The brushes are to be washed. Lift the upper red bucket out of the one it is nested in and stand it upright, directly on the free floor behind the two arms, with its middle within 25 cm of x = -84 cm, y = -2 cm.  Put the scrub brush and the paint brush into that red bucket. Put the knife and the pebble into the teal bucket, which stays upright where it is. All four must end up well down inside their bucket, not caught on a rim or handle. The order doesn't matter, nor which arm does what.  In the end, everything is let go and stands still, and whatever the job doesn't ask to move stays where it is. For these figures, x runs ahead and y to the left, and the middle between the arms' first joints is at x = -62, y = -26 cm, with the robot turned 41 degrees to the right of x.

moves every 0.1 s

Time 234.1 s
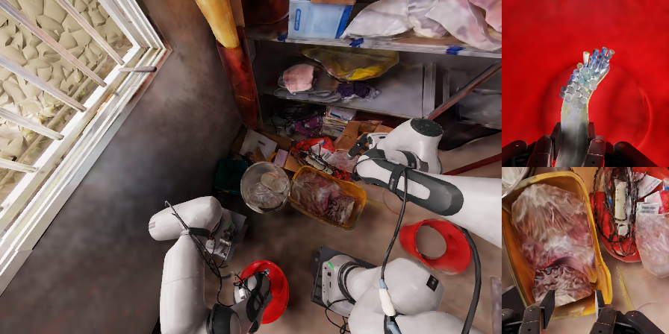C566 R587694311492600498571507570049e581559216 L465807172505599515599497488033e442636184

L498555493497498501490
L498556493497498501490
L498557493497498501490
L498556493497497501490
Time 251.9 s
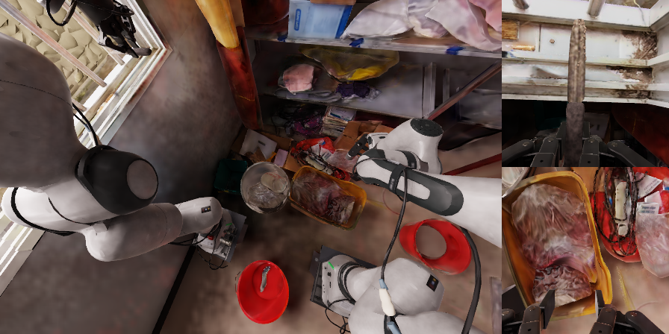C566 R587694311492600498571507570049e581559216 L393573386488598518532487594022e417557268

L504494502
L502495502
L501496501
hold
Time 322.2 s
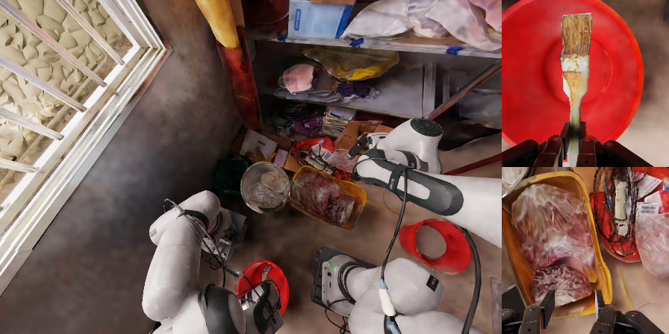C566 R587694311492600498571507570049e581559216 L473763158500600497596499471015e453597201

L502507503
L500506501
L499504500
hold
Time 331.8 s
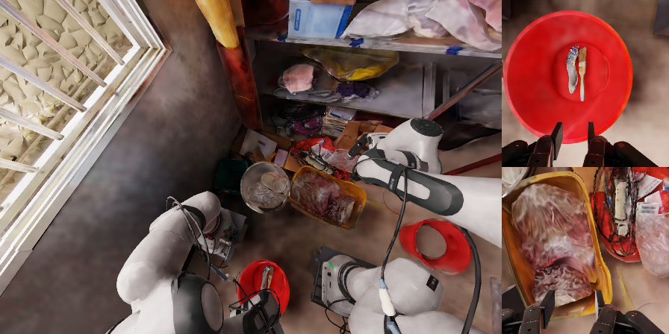C566 R587694311492600498571507570049e581559216 L474745159500600501597500474032e445582210

hold
hold
hold
hold
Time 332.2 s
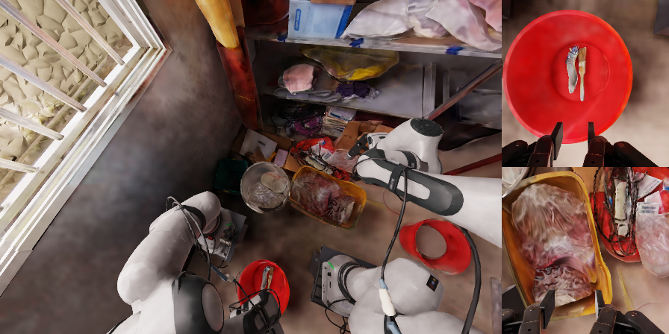C566 R587694311492600498571507570049e581559216 L474746159500600501597501474032e445583210

hold
hold
hold
hold
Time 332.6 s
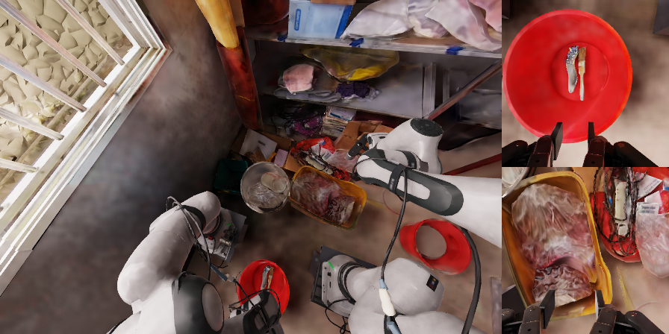C566 R587694311492600498571507570049e581559216 L474746158500600500597500474032e445583210

hold
hold
hold
hold
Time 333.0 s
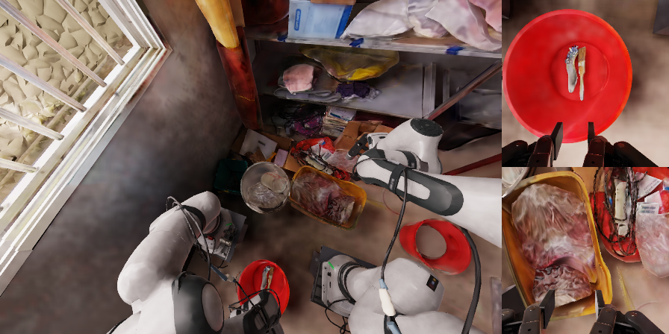C566 R587694311492600498571507570049e581559216 L474746158500600500597500474032e445583210

hold
hold
hold
hold
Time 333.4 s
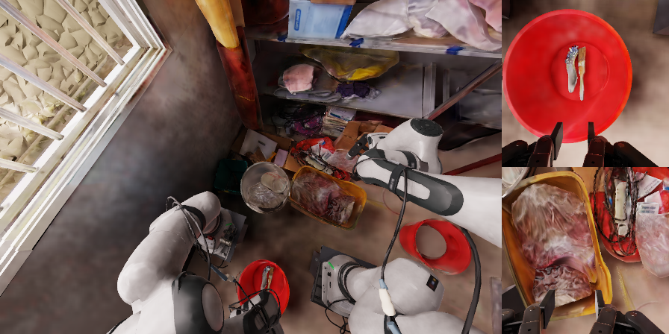C566 R587694311492600498571507570049e581559216 L474746158500600500597500474032e445583210

done
